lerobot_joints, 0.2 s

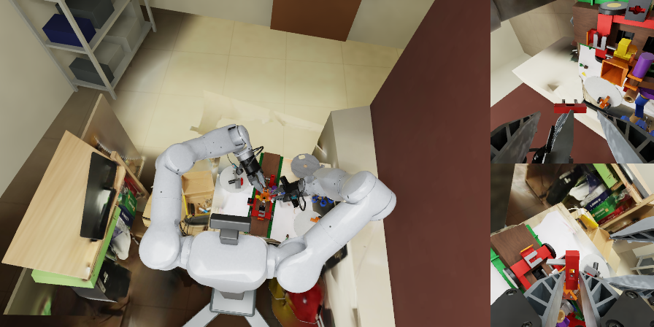R joints 47 -55 -93 -111 16 -45 -8, 323 -141 208, -2 73 -68, 64 53 56, 13. L joints -6 -82 37 -60 92 -25 78, 348 -99 227, -61 -55 -57, 75 -17 -64, 61. Camera -155 -47 1355, 48 3 -88, 10 -99 2
{"right_j1.pos": 47.1, "right_j2.pos": -54.7, "right_j3.pos": -93.0, "right_j4.pos": -110.6, "right_j5.pos": 16.3, "right_j6.pos": -45.1, "right_j7.pos": -7.6, "right_grip.pos": 16, "left_j1.pos": -6.2, "left_j2.pos": -81.9, "left_j3.pos": 36.9, "left_j4.pos": -59.7, "left_j5.pos": 92.4, "left_j6.pos": -25.3, "left_j7.pos": 77.5, "left_grip.pos": 74}

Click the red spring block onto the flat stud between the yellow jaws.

{"right_j1.pos": 46.6, "right_j2.pos": -54.3, "right_j3.pos": -92.3, "right_j4.pos": -109.8, "right_j5.pos": 15.4, "right_j6.pos": -45.9, "right_j7.pos": -7.8, "right_grip.pos": 0, "left_j1.pos": -6.2, "left_j2.pos": -81.9, "left_j3.pos": 36.9, "left_j4.pos": -59.7, "left_j5.pos": 92.4, "left_j6.pos": -25.3, "left_j7.pos": 77.5, "left_grip.pos": 75}
